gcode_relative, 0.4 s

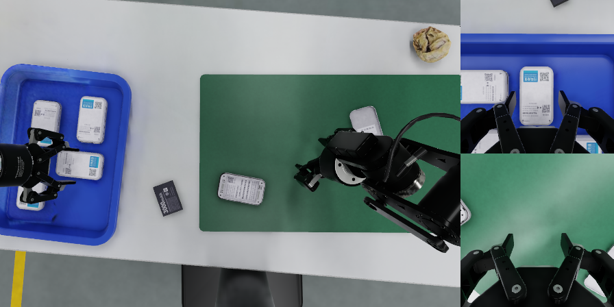R 319 -138 31, 9 18 -98, 76 -65 -5, 74. L 274 376 47, -2 -34 -94, -100 7 0, 67. Camera 307 31 695, 1 1 -100, 4 -100 -1

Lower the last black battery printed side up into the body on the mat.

T1 G91 G1 X39.3 Y-64.7 Z20.5 A-1.0 B-1.1 C-18.4 S74.3
T2 G91 G1 X0.3 Y0.1 Z0.2 A0.0 B0.0 C0.0 S65.9
